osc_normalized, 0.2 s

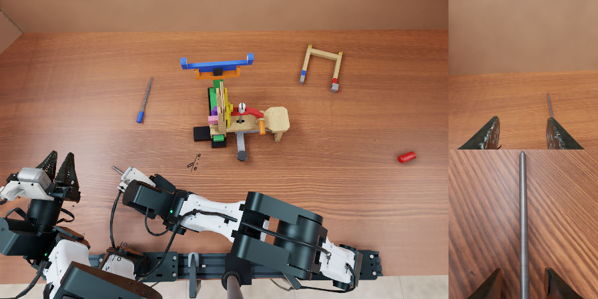R 202 252 16, 38 55 -74, 83 -56 1, 33. L 238 385 205, 99 -12 -4, -12 -99 -1, 35. Camera 62 30 787, 31 0 -95, -1 -100 0

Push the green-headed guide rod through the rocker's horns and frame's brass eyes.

[-0.001, -0.003, 0.001, 0.000, 0.000, 0.000, 0.30, 0.000, 0.000, 0.000, 0.000, 0.000, 0.000, 0.23]
